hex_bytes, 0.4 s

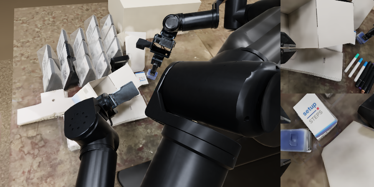R 186 756 651, -1 100 0, 36 0 93, 63. L -30 617 332, 16 83 53, 56 36 -74, 3. Camera 820, 12 83 54, 99 -14 0

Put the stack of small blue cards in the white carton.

805804A037FE8117FE781800800800800800800FFF
